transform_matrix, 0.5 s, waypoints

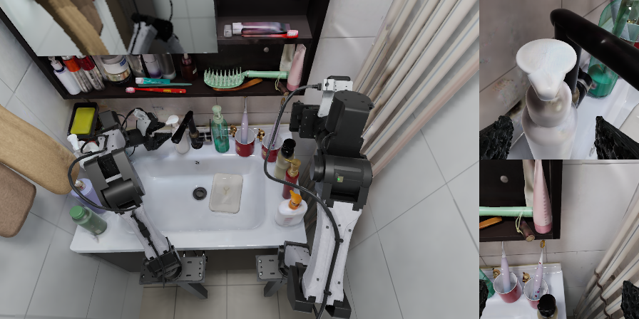R 265 -222 483, 93 -8 -37, -9 -100 0, 94. L 460 234 163, 53 -77 -35, -82 -57 -1, 57. Camera -160 -32 946, 53 -1 -85, -2 -100 -1
right matrix: 0.368 -0.090 0.925 0.265 -0.035 -0.996 -0.083 -0.222 0.929 -0.002 -0.370 0.483; gripper: 0.094
left matrix: 0.188 -0.824 0.534 0.460 -0.296 -0.566 -0.769 0.234 0.936 -0.013 -0.351 0.163; gripper: 0.057

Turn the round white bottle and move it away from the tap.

right matrix: 0.367 -0.089 0.926 0.265 -0.034 -0.996 -0.082 -0.222 0.930 -0.002 -0.369 0.483
left matrix: 0.201 -0.810 0.550 0.486 -0.297 -0.586 -0.754 0.202 0.934 -0.012 -0.358 0.144
